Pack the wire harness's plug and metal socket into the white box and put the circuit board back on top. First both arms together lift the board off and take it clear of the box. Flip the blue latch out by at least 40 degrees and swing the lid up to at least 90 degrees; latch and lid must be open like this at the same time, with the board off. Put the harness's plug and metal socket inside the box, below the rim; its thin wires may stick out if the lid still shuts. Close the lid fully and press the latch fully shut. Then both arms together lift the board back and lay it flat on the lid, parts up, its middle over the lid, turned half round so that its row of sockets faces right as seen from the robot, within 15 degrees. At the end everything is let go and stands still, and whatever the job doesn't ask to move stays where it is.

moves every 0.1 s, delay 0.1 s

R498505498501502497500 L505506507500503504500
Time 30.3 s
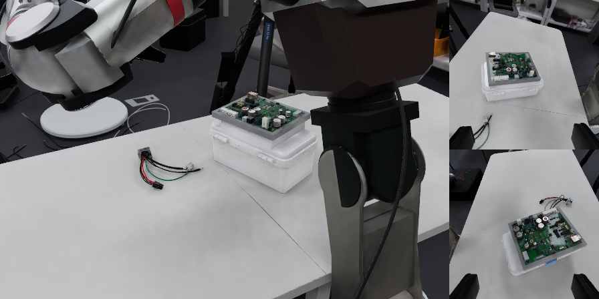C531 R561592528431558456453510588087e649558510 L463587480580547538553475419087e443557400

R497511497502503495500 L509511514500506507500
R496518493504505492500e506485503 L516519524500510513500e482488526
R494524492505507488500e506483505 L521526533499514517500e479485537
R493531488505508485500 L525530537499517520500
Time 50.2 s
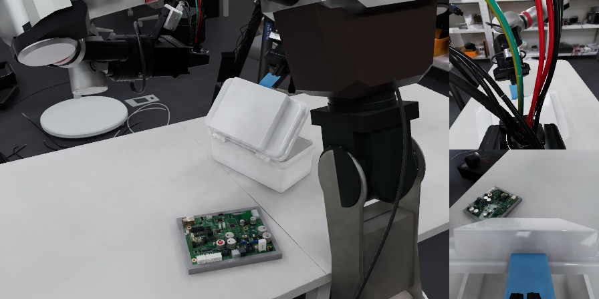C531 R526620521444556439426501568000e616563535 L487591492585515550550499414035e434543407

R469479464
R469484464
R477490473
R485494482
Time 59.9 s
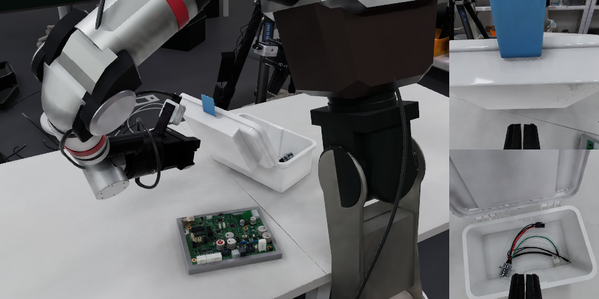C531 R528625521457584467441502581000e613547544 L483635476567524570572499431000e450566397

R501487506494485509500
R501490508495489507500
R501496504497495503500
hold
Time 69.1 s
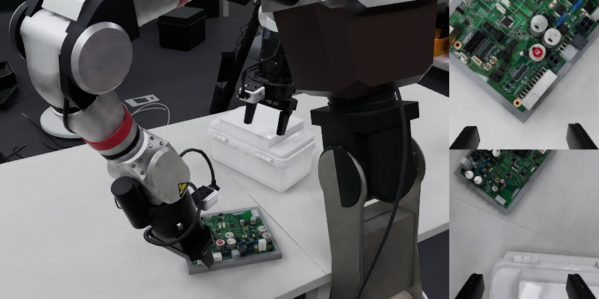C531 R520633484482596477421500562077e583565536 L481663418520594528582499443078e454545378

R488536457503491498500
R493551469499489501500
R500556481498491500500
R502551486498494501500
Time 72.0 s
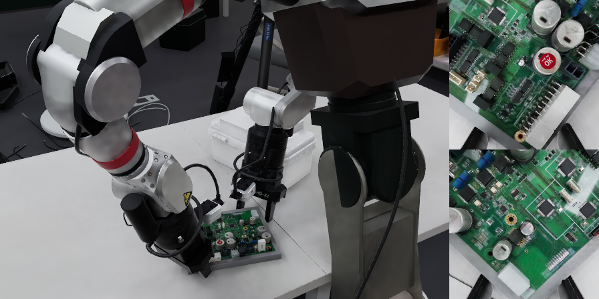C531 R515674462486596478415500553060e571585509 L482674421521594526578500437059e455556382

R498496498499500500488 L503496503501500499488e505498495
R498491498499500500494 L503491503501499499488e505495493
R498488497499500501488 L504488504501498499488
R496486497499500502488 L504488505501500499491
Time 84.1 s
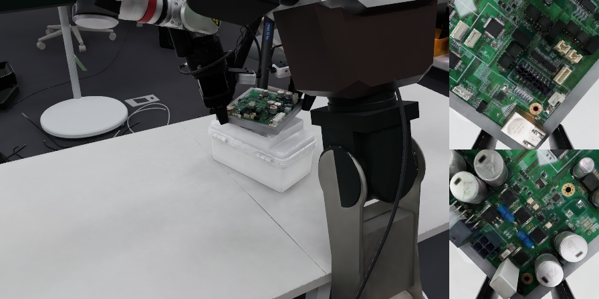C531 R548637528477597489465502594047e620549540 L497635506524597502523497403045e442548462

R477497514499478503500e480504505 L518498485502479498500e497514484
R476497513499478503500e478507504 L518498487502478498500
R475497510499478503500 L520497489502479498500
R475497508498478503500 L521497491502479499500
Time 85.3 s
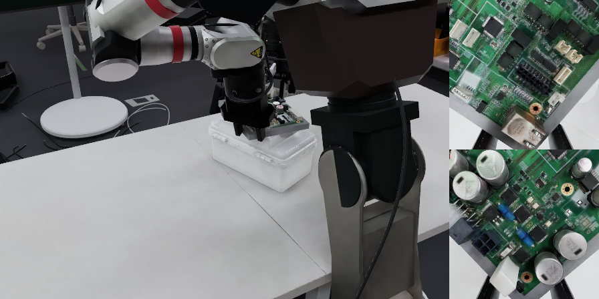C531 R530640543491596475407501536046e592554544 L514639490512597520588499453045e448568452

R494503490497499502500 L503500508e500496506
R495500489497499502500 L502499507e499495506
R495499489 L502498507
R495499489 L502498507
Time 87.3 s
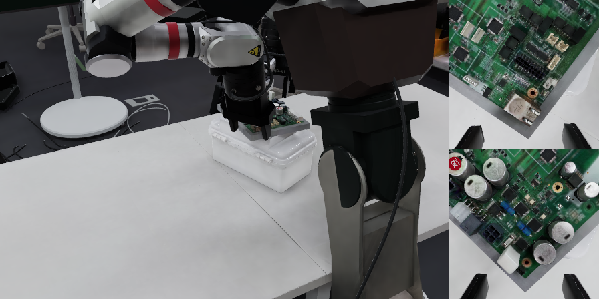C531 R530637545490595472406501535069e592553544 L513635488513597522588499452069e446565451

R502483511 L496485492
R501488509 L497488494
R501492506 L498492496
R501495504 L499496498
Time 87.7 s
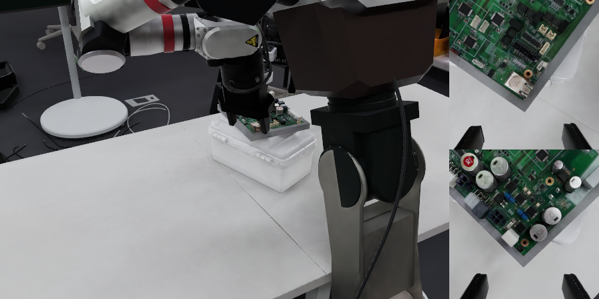C531 R530631548490595472406501535069e593550545 L512630484513597522588499452069e444563450

R500497503 Le498495503
R499498501 Le499496503
hold
hold
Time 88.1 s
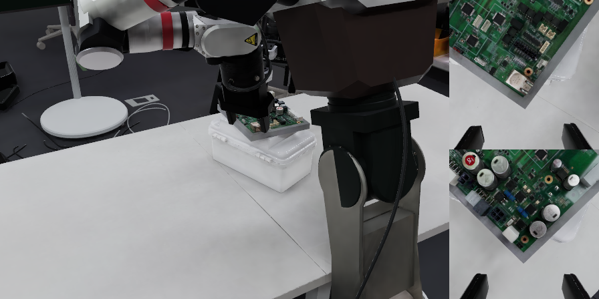C531 R530631548490595472406501535069e593549545 L512629484513597522588499452069e443562451

hold
hold
hold
hold
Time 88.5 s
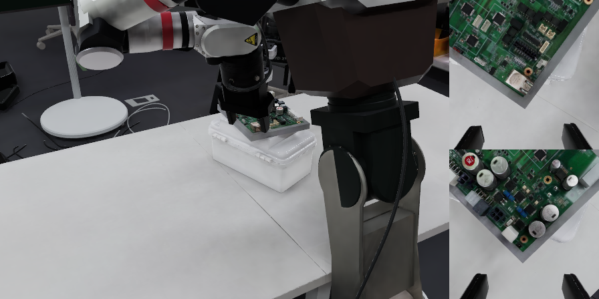C531 R530630549490595472406501535069e593549545 L512629484513597522588499452069e443562451

hold
hold
hold
hold
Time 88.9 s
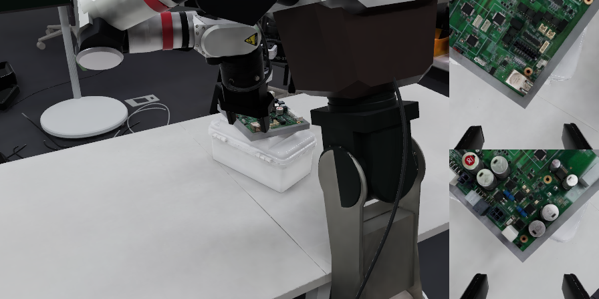C531 R530630549490595472406501535069e593549545 L512629484513597522588499452069e443562451

hold
hold
hold
hold
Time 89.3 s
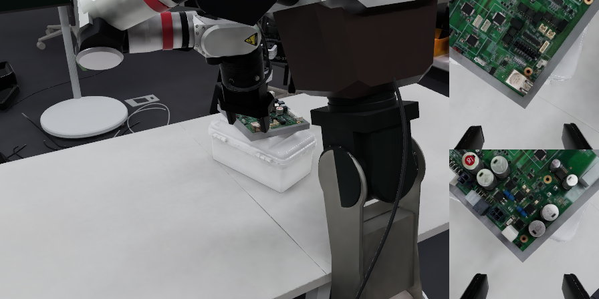C531 R530630549490595472406501535069e593549545 L512629484513597522588499452069e443562451

done
